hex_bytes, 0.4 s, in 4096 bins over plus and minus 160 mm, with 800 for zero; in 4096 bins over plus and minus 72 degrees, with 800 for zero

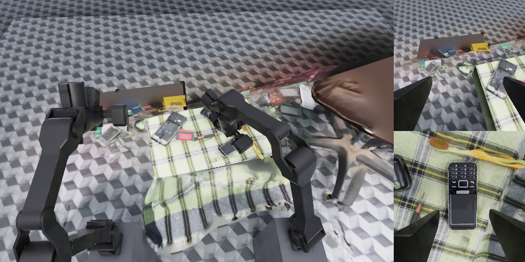R 109 782 472, 19 97 12, 57 -1 -82, 59. L -308 600 465, 0 67 74, 100 0 0, 86. Camera 862, -2 84 54, 100 3 0

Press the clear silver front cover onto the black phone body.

done
